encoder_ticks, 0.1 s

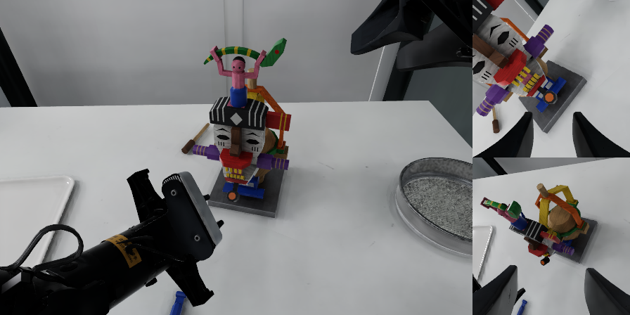R joints 11 66 -75 23 58 4, 295 -164 352, 62 42 -66, 18 -90 -40, 50. L joints -54 89 -28 -29 -40 58, 277 21 136, 77 -52 -38, -63 -47 -62, 31. Camera -2 -21 470, 76 1 -65, 0 -100 -1
2178,2799,1199,2305,2710,2099,50,1430,3065,1735,1715,1593,2704,31

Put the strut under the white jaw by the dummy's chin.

2178,2799,1199,2305,2710,2099,50,1444,3039,1744,1772,1702,2558,30
